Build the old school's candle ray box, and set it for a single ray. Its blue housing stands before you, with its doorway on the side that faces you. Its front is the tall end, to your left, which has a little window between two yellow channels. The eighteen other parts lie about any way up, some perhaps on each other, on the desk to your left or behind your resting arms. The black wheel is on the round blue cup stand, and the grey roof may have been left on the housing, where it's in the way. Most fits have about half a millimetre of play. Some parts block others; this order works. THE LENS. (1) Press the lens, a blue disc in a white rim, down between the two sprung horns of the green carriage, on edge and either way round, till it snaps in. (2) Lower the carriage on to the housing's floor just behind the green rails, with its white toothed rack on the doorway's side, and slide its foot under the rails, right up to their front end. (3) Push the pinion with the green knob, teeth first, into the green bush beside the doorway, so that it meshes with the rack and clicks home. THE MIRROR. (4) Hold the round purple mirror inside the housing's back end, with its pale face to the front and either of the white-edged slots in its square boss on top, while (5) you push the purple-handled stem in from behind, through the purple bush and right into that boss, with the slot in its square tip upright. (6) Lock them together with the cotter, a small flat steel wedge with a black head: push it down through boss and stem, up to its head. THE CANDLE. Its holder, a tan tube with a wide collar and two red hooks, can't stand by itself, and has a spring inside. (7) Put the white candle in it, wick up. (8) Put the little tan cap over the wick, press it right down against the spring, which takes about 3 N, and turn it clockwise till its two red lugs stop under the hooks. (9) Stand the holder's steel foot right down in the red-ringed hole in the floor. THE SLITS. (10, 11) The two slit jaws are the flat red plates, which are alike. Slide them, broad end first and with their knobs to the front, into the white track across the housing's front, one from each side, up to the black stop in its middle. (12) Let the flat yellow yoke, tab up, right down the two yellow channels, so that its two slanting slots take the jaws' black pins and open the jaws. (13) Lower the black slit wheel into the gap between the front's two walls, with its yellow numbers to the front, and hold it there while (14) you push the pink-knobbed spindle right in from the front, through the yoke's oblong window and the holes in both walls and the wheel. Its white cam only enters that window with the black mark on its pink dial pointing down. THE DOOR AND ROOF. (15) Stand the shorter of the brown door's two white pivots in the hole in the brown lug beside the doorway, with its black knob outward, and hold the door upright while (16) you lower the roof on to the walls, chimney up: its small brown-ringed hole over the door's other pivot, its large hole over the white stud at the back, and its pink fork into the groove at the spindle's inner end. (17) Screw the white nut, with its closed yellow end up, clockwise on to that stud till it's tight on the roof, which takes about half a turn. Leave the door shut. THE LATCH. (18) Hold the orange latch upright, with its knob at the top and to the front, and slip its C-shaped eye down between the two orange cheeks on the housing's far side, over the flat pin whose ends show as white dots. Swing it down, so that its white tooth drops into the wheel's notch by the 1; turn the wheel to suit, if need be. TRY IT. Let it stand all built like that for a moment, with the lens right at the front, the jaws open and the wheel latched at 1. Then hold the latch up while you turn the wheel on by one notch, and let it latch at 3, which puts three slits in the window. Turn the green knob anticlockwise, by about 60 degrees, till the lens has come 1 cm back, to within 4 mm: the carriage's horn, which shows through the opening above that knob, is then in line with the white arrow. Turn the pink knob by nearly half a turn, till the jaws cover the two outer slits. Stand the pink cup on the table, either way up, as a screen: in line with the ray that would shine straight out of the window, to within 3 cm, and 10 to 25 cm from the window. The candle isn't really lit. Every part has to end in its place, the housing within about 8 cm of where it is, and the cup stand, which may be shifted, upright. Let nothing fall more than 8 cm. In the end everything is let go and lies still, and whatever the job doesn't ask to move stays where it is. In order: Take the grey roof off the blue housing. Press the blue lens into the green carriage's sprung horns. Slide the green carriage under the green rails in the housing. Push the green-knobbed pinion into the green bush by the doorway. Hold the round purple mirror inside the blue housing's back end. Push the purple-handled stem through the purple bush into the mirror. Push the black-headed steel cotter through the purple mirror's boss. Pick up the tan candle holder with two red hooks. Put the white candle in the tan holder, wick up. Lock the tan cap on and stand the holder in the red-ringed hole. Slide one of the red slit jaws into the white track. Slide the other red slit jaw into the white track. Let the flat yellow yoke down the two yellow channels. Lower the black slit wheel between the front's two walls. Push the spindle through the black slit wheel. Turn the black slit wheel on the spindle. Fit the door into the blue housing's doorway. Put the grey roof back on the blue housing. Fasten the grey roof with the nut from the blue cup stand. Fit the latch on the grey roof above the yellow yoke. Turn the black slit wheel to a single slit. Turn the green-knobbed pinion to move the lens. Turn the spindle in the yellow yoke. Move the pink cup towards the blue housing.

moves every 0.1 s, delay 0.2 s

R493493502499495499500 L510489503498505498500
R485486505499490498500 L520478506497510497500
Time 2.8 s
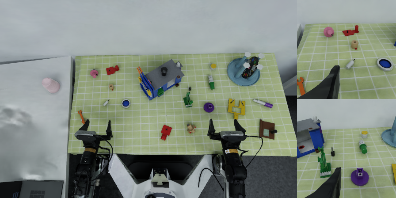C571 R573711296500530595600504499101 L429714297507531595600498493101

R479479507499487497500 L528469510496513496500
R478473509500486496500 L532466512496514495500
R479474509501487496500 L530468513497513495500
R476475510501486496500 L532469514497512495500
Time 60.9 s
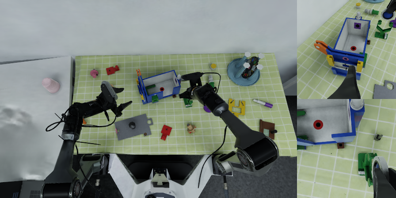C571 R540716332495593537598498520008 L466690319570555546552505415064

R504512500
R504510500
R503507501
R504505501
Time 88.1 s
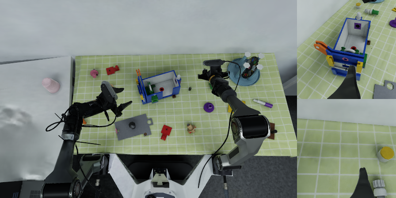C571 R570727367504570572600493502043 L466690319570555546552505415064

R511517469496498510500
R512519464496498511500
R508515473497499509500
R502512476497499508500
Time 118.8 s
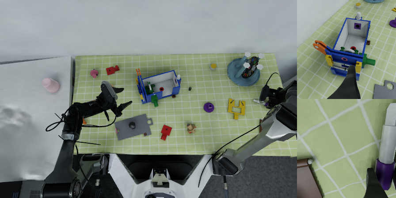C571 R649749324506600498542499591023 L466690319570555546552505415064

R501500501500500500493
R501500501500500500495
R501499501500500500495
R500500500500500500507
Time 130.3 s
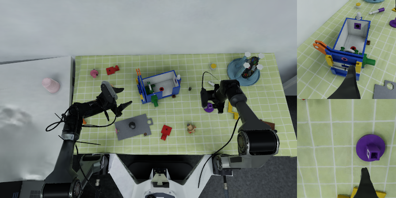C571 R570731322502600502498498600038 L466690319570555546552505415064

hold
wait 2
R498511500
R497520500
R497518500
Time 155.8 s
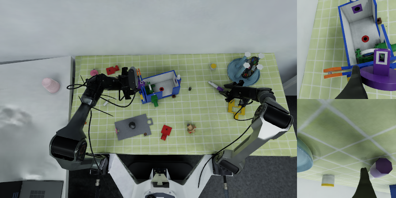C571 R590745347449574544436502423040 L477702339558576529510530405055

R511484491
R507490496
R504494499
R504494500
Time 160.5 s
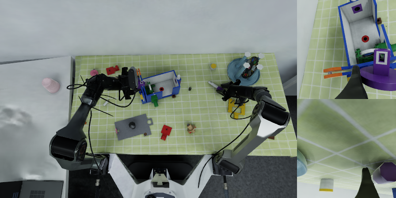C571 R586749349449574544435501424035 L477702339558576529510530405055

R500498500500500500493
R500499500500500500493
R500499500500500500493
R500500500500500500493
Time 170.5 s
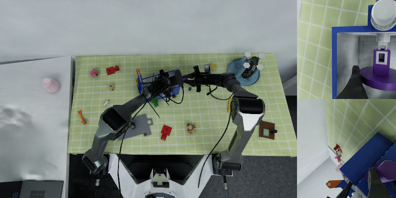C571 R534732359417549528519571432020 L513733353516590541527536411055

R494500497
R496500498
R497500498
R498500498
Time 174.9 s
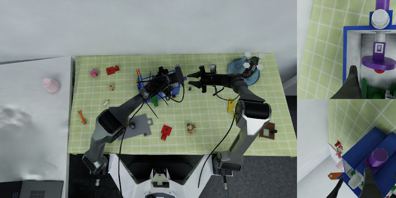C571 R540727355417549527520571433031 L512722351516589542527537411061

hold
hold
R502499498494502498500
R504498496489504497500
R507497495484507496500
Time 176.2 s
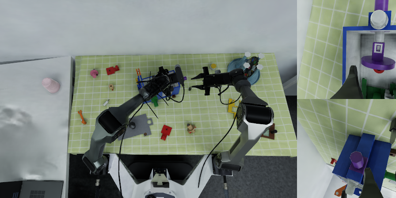C571 R546728350427565519506534406031 L512722351516590542527537411061

R512511502487512493500
R510510502489510494500
R506507504494506496500
R505506505496505497500
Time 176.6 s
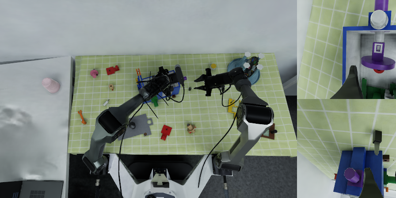C571 R550732348434573515494515401031 L512722351516590542527537411061

R505507504496505497500
R505508503495506496500
R506509503494506496500
R507510503494506496500
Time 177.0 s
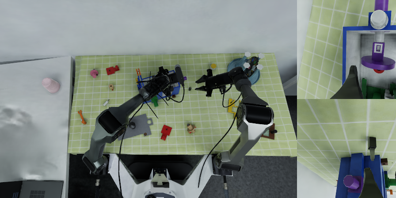C571 R551733347437576513489509401031 L512722351516590542527537411061

R505508504496505497500
R503506505498503498500
R502504506
R501503507
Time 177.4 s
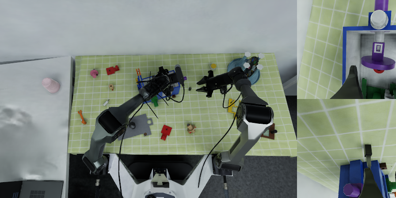C571 R553735346439579511484502401031 L512722351516590542527537411061

R501503507
R501503507
R500503505
R500502503
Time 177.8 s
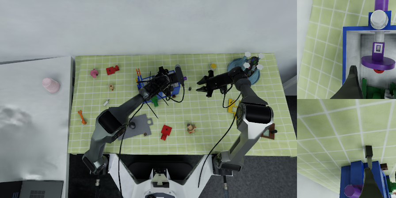C571 R553735347440579511484502401031 L512722351516590542527537411061

hold
hold
hold
hold
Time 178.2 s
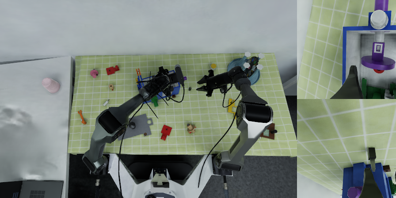C571 R554736348440579512483502402031 L512722351516590542527537411061

hold
R491507501500499503500
R484513503501498507500
R485511502501498507500
R484511502501498507500
R485511501501498506500
R485511500501498506500
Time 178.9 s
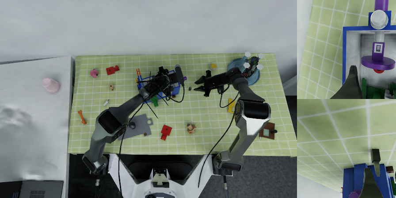C571 R551739349437576512484502401031 L512722351516590542527537411061

R488509499500499505500
R490507499500499504500
R491507498
R491507498
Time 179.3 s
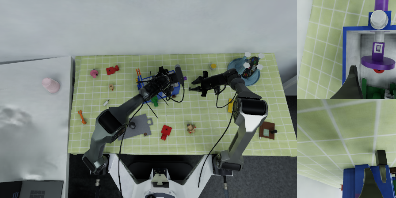C571 R547742350433573512485502401031 L512722351516590542527537411061

R491507498
R492507498
R492507497
R494505497
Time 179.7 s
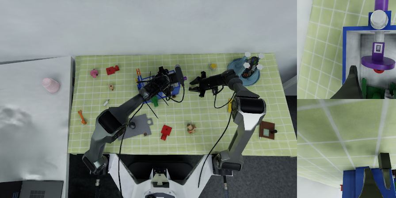C571 R545744351432572512486502401031 L512722351516590542527537411061

R496503496
R497502496
R497502496
R497501496
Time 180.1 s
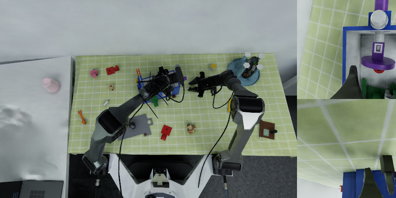C571 R544745351432572512485503401031 L512722351516590542527537411061

R498501496
R498501497
R499500498
hold
hold
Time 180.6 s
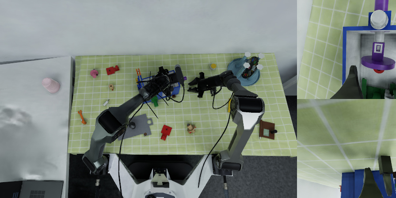C571 R543746350431572512485502401031 L512722351516590542527537411061

hold
R500500499500500500469
R500500499500500500469
R500500500500500500484
R500499500500500500489
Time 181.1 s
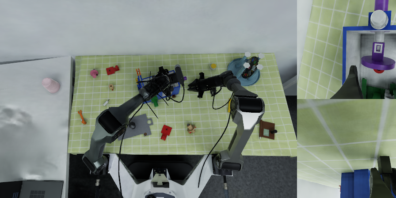C571 R543746350431572511486502401014 L512722351516590542527537411061

R500499500500500500489
R500500500500500500489
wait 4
R500490500 L487494506500499505500
R500480499 L475488513499498509500
R500481499 L478490511499498508500
R500475500503498499490 L471502514499494505500
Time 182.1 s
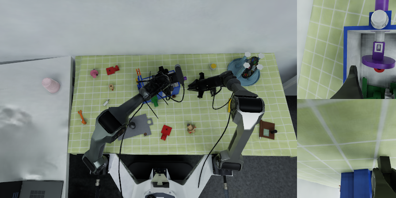C571 R543745350431572511485502401011 L511720351515590542527537411061

R500470501505496498490 L467512516500491502500
R499471501506496498490 L470514514500491500500
R499470501511493496490 L480508510501494500500
R498470501515490494490 L492502506501497499500
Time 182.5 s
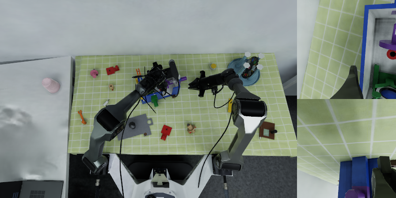C571 R543738349432572512487504401011 L502720356508591541530537412061

R499472500519488492490 L499499502
R499475500520486491490
R500480500521486491490
R500483499521487490490
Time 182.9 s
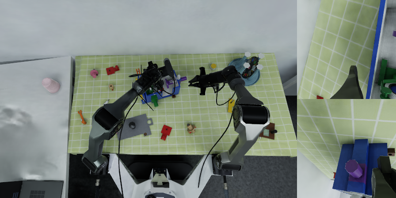C571 R542729349434574516498519402011 L498721358506591541533537413061

R501484499521487490490
R501484500521487490490
R501484500521487490490
R501484500521486491490
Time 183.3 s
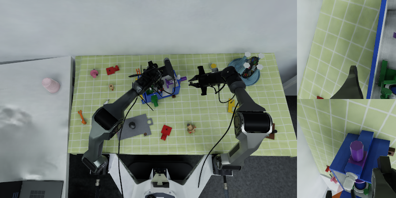C571 R541723348438576522516539409011 L499721359507590542534538414061

R501484500521486491490
R501483501522487491490
R500483501522487491490
R500482501522487491490
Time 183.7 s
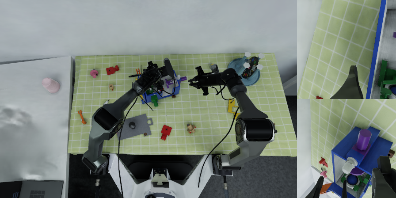C571 R540719347441576528534555423011 L499721358507591542534537414061

R500481502522488491490
R500481502522488491490
R500481502522489491490
R501481501522489491490
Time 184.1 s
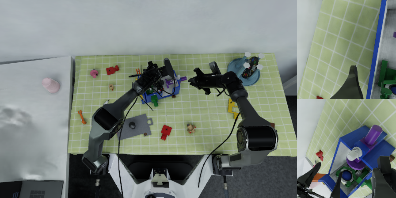C571 R540714346444574536550565443011 L498721358507591542534538414061

R501481501523489491490
R502481501523489491490
R502481501523489491490
R503481501522489491490
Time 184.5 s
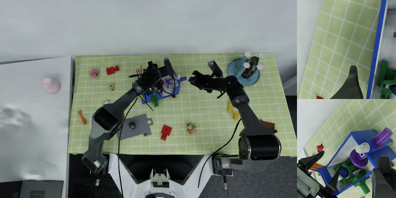C571 R540709345445571544563570466011 L498721358507590542534538414061

R503482500522488490490
R503482498521487490490
R502482497521487490490
R502482497521487491490
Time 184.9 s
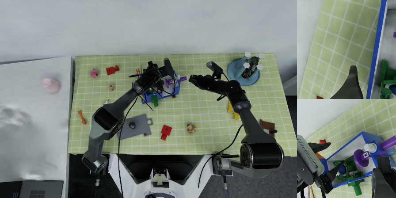C571 R539704344444565551573568492011 L498721358507590542534538414061

R503483497521487491490
R504483496521487491490
R503483495520487491490
R502483494520487491490
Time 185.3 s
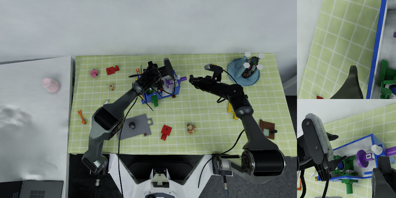C571 R539700342442560555578559518011 L498721358507590542534538414061

R501483494520487491490
R501482494521487491490
R500482493521487492490
R500482493521487492490
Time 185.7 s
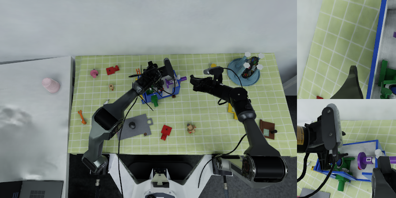C571 R539696340439554558579545542011 L498721358507590542534538414061

R500482494520488493490
R500484495518490493490
R500486495515492495490
R501487496514493496490
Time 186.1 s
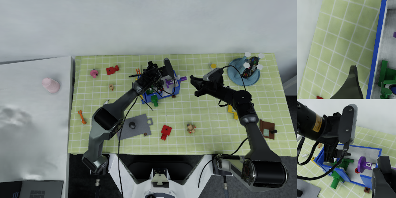C571 R538691337435547559575527561011 L498721358507590542534538414061

R501487496513493496490
R501487497513494496490
R500488497512495496490
R501491498508497498490
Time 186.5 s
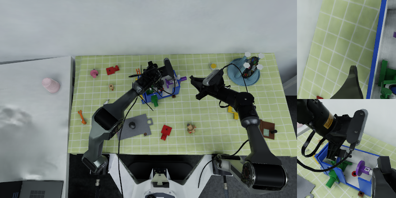C571 R538688336432543559570513570011 L498721358507590542534538414061

R502493499504499499490
R502495500
R502495501
R502495501
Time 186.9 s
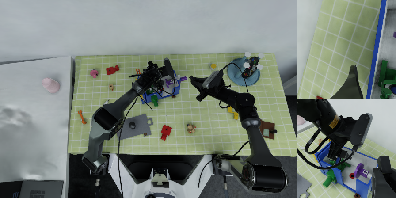C571 R537687335431541560567506574011 L498721358507590542534538414061

R502495501
R502496501
R501497501
R500497501
R500497500
